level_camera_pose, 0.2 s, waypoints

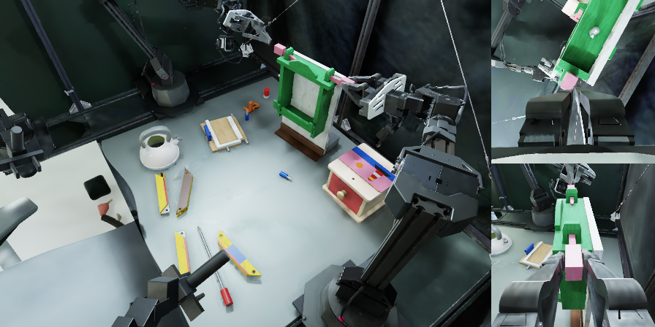R 248 477 669, -66 24 72, 74 1 67, 15. L 57 475 874, 65 26 -71, 56 47 69, 0. Camera 794, -1 76 65, 100 1 0
R562619417434524572574501567015 L514619468565526429556547569000

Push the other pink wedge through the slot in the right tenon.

R562619417435524572574501567000 L514619469566525429554550568000
